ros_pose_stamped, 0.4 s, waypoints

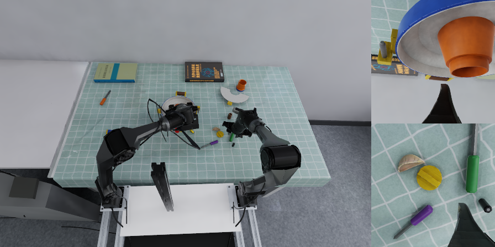R 283 -268 92, 16 2 -99, -40 -91 -8, 32. L 365 3 199, 70 11 -71, -16 99 0, 58. Camera -194 -8 968, 52 -2 -85, -1 -100 2
right_pose: {position: {x: 0.2830, y: -0.2679, z: 0.0919}, orientation: {x: -0.975, y: 0.205, z: -0.078, w: 0.025}}
right_gripper: {position: 0.0323}
left_pose: {position: {x: 0.3655, y: 0.0034, z: 0.1987}, orientation: {x: -0.076, y: 0.920, z: 0.029, w: 0.383}}
left_gripper: {position: 0.0578}

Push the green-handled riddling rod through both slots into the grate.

right_pose: {position: {x: 0.2913, y: -0.2762, z: 0.0716}, orientation: {x: -0.972, y: 0.208, z: -0.107, w: -0.019}}
right_gripper: {position: 0.0331}
left_pose: {position: {x: 0.3656, y: 0.0035, z: 0.1988}, orientation: {x: -0.076, y: 0.920, z: 0.029, w: 0.383}}
left_gripper: {position: 0.0580}
